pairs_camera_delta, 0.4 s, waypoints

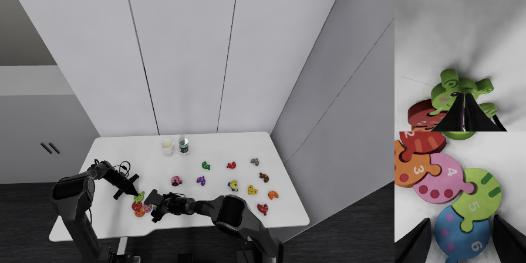R -194 375 834, -51 40 76, 45 -63 63, 57. L -313 320 870, 51 70 50, 66 -69 30, 0. Camera 880, 1 -69 -72

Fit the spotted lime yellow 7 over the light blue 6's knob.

R: position x=+0 y=-17 z=-18 rotation rx=-0.5 ry=+0.2 rz=-0.3 grip=+1 | L: position x=-1 y=+4 z=+1 rotation rx=+0.3 ry=-0.4 rz=+0.6
